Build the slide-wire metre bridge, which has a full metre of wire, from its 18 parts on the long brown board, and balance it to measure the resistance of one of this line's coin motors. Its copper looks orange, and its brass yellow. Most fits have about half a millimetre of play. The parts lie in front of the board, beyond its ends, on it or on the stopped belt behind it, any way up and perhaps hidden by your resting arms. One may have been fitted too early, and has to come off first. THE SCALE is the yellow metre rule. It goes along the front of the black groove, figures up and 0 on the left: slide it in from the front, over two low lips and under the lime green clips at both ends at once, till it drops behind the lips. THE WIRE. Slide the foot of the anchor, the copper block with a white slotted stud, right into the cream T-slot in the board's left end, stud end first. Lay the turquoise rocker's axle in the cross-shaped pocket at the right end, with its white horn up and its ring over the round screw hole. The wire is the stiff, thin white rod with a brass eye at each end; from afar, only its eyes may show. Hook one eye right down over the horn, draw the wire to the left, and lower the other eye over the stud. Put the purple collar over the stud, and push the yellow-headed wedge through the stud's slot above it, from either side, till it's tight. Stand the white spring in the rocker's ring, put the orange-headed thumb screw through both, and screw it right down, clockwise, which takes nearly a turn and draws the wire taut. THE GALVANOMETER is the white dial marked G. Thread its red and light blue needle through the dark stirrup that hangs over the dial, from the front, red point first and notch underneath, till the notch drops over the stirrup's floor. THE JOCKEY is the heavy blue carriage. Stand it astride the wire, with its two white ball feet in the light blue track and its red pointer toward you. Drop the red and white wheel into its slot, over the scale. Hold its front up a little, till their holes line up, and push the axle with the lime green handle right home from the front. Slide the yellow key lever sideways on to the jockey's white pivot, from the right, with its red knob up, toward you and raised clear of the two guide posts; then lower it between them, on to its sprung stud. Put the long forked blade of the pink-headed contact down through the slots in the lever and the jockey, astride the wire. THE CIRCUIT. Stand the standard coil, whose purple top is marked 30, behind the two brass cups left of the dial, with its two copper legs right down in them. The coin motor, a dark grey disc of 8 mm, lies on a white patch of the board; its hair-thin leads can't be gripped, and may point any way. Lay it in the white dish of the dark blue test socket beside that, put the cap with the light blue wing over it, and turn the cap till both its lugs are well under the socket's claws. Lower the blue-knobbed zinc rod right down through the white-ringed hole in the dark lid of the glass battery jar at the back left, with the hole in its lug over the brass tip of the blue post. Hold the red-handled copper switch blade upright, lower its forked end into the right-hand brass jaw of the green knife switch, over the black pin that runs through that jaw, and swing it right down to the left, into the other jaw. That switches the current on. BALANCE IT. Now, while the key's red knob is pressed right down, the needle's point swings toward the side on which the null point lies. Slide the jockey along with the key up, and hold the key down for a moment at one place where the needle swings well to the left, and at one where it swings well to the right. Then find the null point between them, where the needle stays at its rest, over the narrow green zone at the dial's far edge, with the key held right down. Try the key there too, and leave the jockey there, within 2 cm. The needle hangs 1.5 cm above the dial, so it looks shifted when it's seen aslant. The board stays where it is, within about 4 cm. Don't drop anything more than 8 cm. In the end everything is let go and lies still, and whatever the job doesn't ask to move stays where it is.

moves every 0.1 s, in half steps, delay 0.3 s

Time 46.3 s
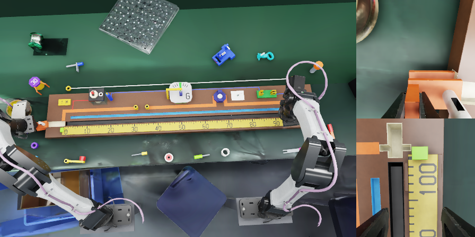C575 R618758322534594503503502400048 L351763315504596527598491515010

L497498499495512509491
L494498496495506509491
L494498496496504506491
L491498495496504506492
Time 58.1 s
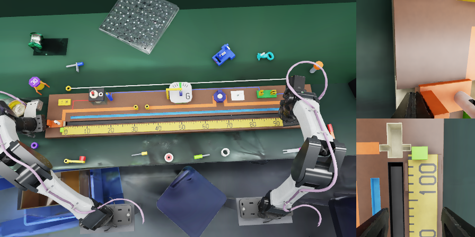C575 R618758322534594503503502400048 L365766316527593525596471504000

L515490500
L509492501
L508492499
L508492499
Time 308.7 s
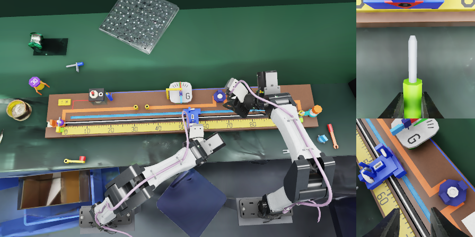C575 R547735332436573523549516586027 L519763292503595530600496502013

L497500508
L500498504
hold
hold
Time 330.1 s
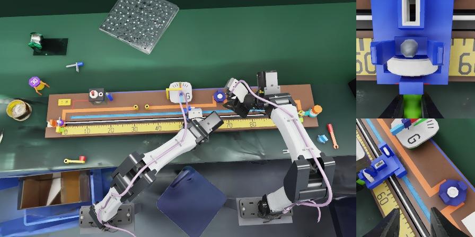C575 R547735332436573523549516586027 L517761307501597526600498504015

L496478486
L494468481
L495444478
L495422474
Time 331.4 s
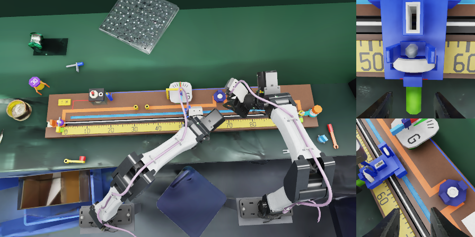C575 R547735332436573523549516586027 L517756307500597525600499504035

L497506497
L497508499
L498508501
L498508501
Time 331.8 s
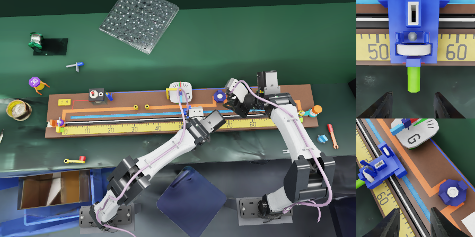C575 R547735332436573523549516586027 L517751305502596526600497504035

L498508501
L498508501
L498508501
L500508500
L498508501
L500508500
L473490492496490502500
L445472484494482501500
L420472480489470500500
L406464484490462498500
L424468489493464494500
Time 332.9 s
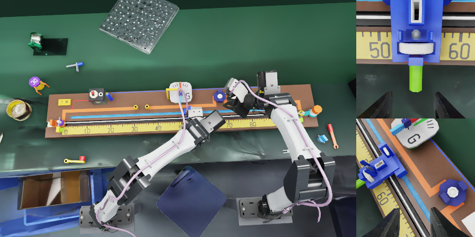C575 R547735332436573523549516586027 L517752305501597526600498505035

L427482483491466493500
L429494476489468494500
L425496472488468492500
L420492476492466491500
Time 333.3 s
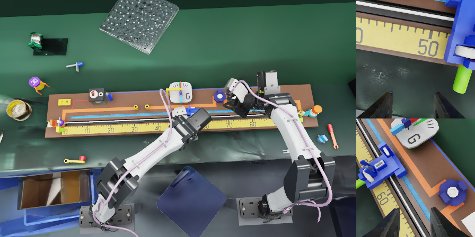C575 R547735332436573523549516586027 L502750303494598521597501523035

L421488479493466488500
L423490479494468487500
L451490486495476489500
L452492484495478489500
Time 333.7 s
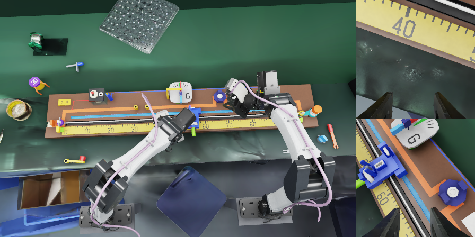C575 R547735332436573523549516586027 L488751299490598514592504538035

L445494483495478489500
L428498474493474488500
L443492483495478489500
L448492485495478489500
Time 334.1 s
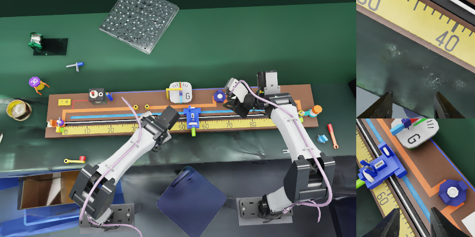C575 R547735332436573523549516586027 L477751297491599511586502551035

L446496482495478489500
L431500475493476488500
L445496483495480489500
L447494484497482488500
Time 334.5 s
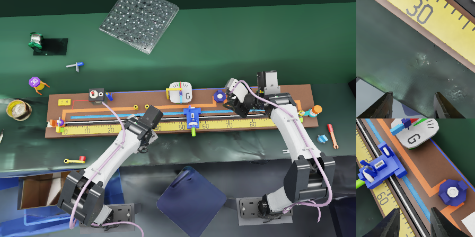C575 R547735332436573523549516586027 L465752295491599508579502562035

L445496483497482488500
L432500475494480487500
L447498484495484489500
L450498485497486488500
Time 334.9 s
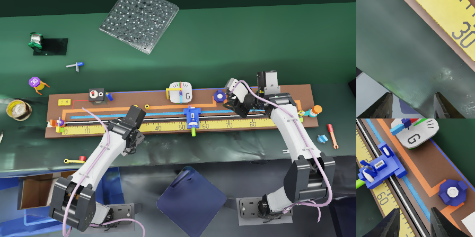C575 R547735332436573523549516586027 L454753292493600504569502572035

L446498482497486488500
L431500477496480486500
L447496484498486490500
L452498484499488487500
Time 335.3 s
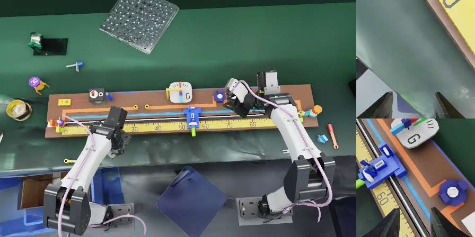C575 R547735332436573523549516586027 L442754290495600501559502580035

L448500481499488487500
L431500477498482486500
L448498485500486489500
L453498488500488489500
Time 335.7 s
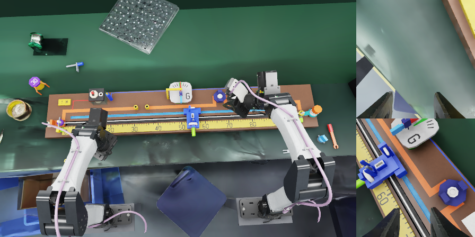C575 R547735332436573523549516586027 L431754287498600499549502587035

L450500485499488487500
L433502481501482487500
L448502485499488487500
L451504488499490487500
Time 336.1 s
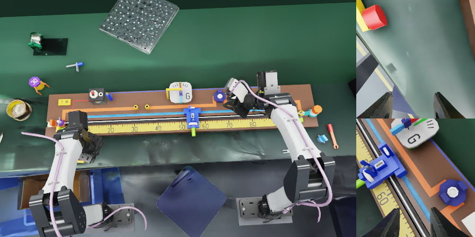C575 R547735332436573523549516586027 L420755285500600498539501592035

L449506492499490487500
L431502493501484487500
L442498497503486488500
L447498499503488488500
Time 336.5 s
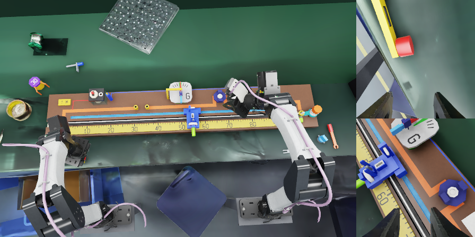C575 R547735332436573523549516586027 L408756281504600498526501596035

L454500498503490488500
L454500498503490488500
L457500497504490489500
L470498500504494489500
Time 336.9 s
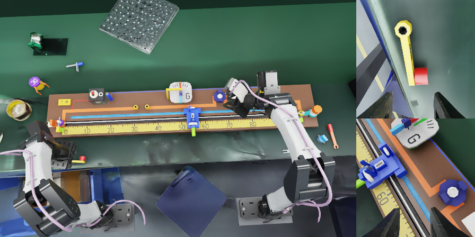C575 R547735332436573523549516586027 L397757279507600498515501599035

L479502502504498489500
L486506504502498490500
L491508504502498490500
L492508506503498492500
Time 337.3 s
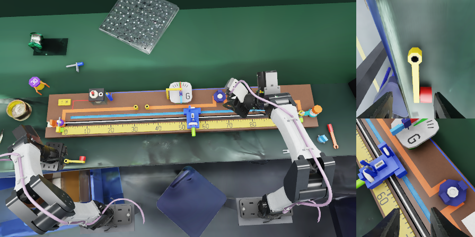C575 R547735332436573523549516586027 L389758277509600499507500600035

L489506509506498493500
L488506512506498493500
L486506513507498495500
L490504513507500495500
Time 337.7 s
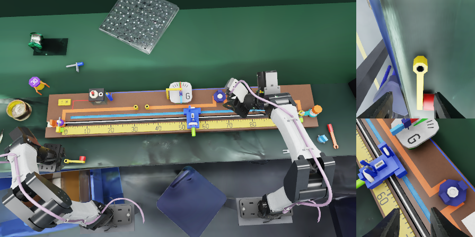C575 R547735332436573523549516586027 L387760276511599498505502600035

L495500513507502495500
L499498513507502495500
L501498513506502493500
L500496511506502493500
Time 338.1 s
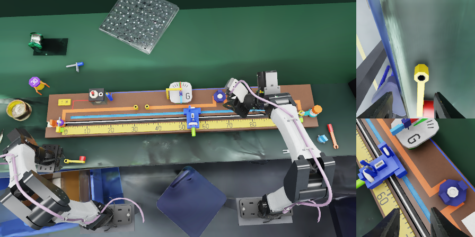C575 R547735332436573523549516586027 L385761276512599498503501600035

L500496511504502494500
L501496508505502496500
L504498505
L506500499
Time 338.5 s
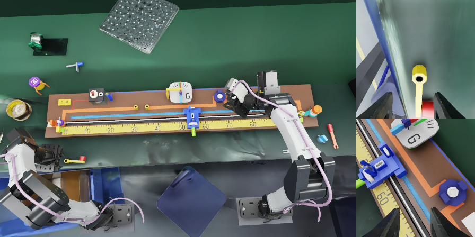C575 R547735332436573523549516586027 L385761277512599500504500600035

L504500498
L503500497
hold
hold
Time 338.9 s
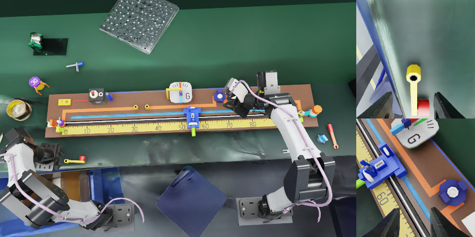C575 R547735332436573523549516586027 L385761278514599502505498600035

hold
L502516499
L504530498498498501500
L504538500
L506538499
L503532503
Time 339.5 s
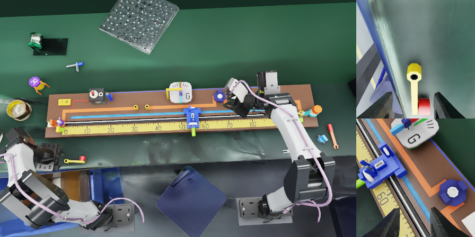C575 R547735332436573523549516586027 L385761278514599501505498600035

L502526504
L501528502
L504528500
L504528500
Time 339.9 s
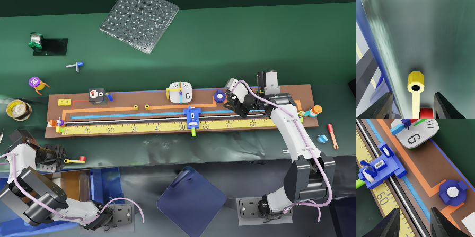C575 R547735332436573523549516586027 L385766277515599501505499600035

L504528500
L503522503
L503516503
L503512503
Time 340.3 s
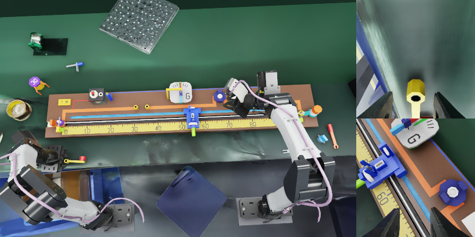C575 R547735332436573523549516586027 L386769277514599501504498600035

L504510500
L506510499
L506508499
L502504499
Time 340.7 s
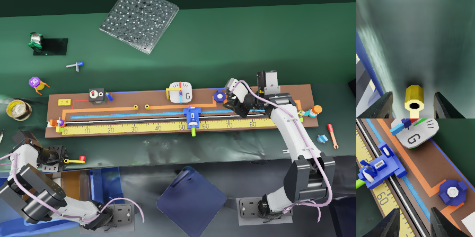C575 R547735332436573523549516586027 L385770277514599501504498600035

hold
hold
hold
L500500500500500500465
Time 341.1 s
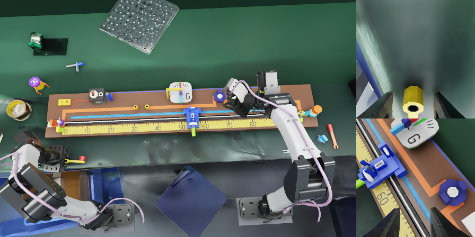C575 R547735332436573523549516586027 L386771277514599501504498600035

L502500499500500500465
L502500499500500500485
L502500499500500500486
L502500499500500500486
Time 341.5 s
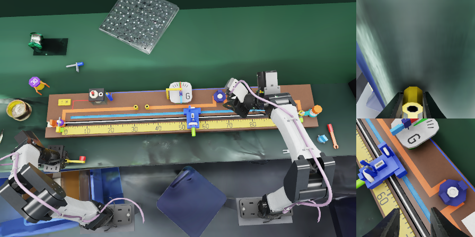C575 R547735332436573523549516586027 L386771278514599501503498600015

L502460499
L502420499
L500422500
L493432505
L498460501
L503478497
L498480501
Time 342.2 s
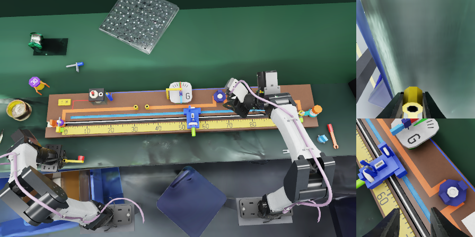C575 R547735332436573523549516586027 L386765278514599501503499600015

L497480503
L493480505
L492482508
L494488507
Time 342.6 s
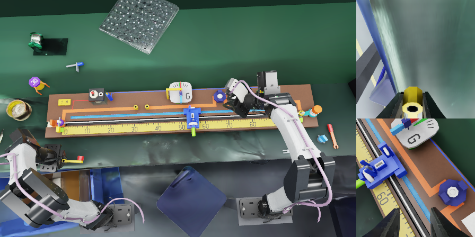C575 R547735332436573523549516586027 L387763277516599500503500600015

L497496503
L500502500
hold
R494476487496504500511 L523484503503510497490
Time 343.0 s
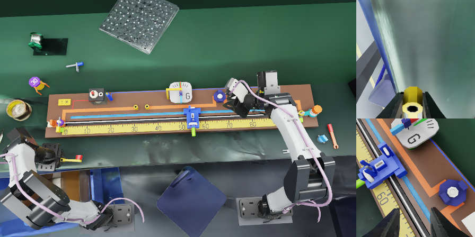C575 R547735332436573523549516586027 L386761278514599501503498600015

R489452474493508499511 L547468508508522494490
R477450466487520499506 L571466517512536493490
R463448464484532498500 L584474523517544488490
R453462457481538502500 L596492520514546483490
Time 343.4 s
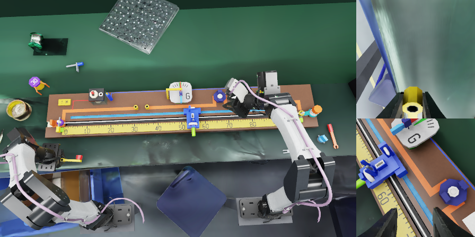C575 R547735331436574522550517585035 L387760278514599501505498600015

R454484448477544503500 L600500516511546480490
R472500460481540502500 L580502509508536483490
R472500464484540503500 L579498512511534484490
R469492470490542507500 L582496513511536484490
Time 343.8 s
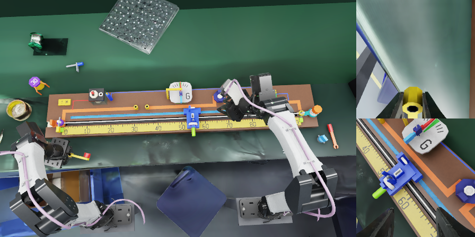C575 R540729324438575523558524578038 L398754282517598506525490596015

R470492471492538506500 L576498511509532485490
R468488470493540509500 L582498515511534484490
R467486473494542511500 L586498513510534483490
R469490474497538512500 L579498512509530485490
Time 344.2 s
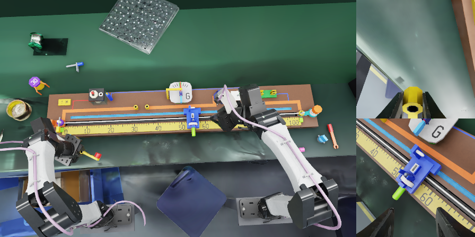C575 R535731316441577524570533564038 L410753285523597507542483589015

R469488474496538515500 L584496514510532483490
R468486477496540517500 L587494515510534483490
R470486480496538517500 L580496513510532483490
R466484477495538519500 L583494516510532483490
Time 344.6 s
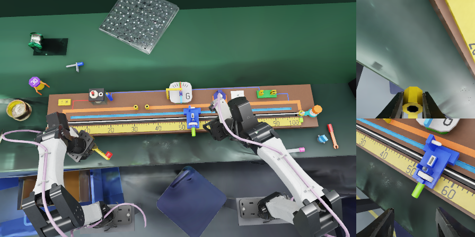C575 R529731308442577528577539550038 L422751288529595507555477580015

R464482478496540521500 L585492520512532482490
R468484481498536520500 L578492523513530484490
R468482481497538523500 L583488530514532483490
R469482483497538528500 L582486534514534481490
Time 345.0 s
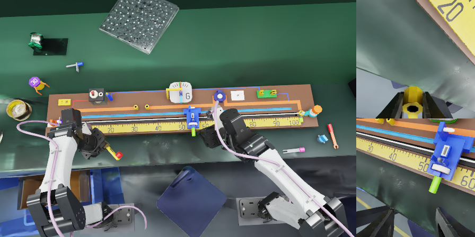C575 R523732301442575532581547536038 L434750290536593505566471569015

R471482484498536525500 L578490534512532482490
R469480483497536528500 L583494530509532481490
R466478482496536530500 L586498528509534481490
R470480485497534528500 L579496527507532482490
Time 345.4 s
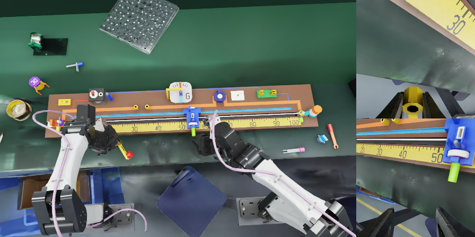C575 R518732294440572535580556522038 L446747293542591503575464555015

R469480483496534530500 L583494530508532479490
R469478483495536533500 L584494529508534479490
R472478486496532530500 L582496523507532480490
R466486491496532530500 L586496524507534480490
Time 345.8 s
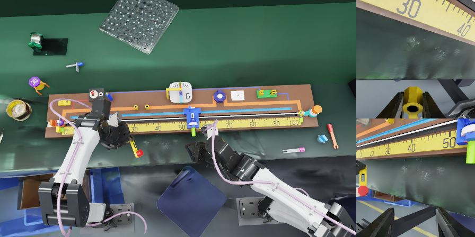C575 R512733288438568538576564509038 L458746296548588499580457541015

R457494497496530532500 L589496525506534478490
R458502499496528530500 L584496523506532478490
R464516513499522522500 L584500518504532479490
R470518526503518516500 L577502517503530481490
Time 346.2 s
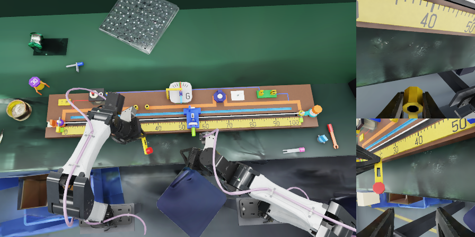C575 R507733282435564541569573496038 L470744300553585494583450526015

R474514531506514513500 L573504517501528482490
R479510527507512510500 L562506512499524483490
R485500522508510509500 L544508505498516486490
R491494519508508508500 L533516501497512488490
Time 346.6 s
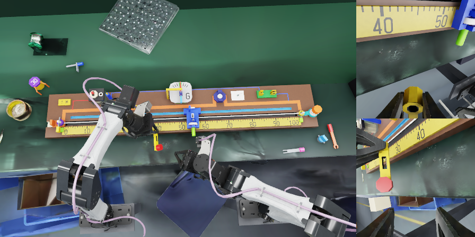C575 R502738282433561543563577488038 L481742303557581489582444511015

R496492515507506506500 L529524501498508490490
R497492512509506505500 L529528503498508490490
R498494512508506503500 L528530503499506492490
R498496512506506504500 L528530503499506492490
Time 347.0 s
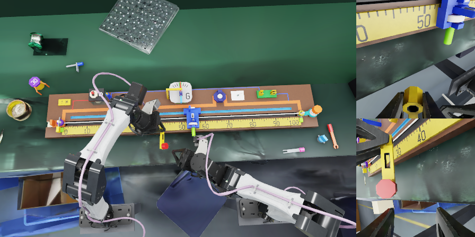C575 R500740283433559544561578487038 L487742304559580485581441505015

R499498509505504502500 L526532504497506493490
R500500504 L525534502497504493490
L523532503495504493490
L519526503497502493490
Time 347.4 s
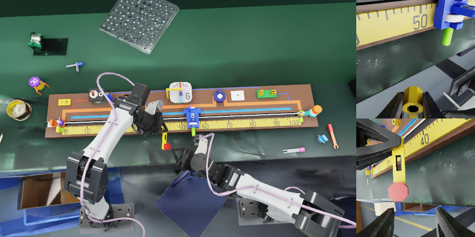C575 R500739284433557546559580488038 L489743304559579484580441503015

L515522500495502493490
L513520501495502493490
L513520499495502493490
L513520499495502493490
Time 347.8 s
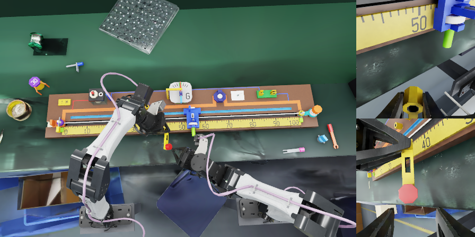C575 R500739285433556548558580488038 L491745304559579484580441502015

L511518500495502493490
L506512498
L503506497
hold
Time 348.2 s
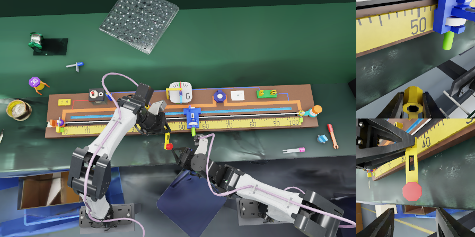C575 R500739285433556548558580488038 L492747305560578483579439502015

hold
hold
hold
R491512508
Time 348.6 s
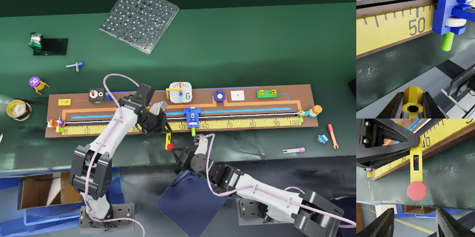C575 R500739285433556548558580488038 L493748304562577481578438503015

R481520517500496500500
R475522522
R475504522502496506500
R474486524504498509500
R472478525505498511500
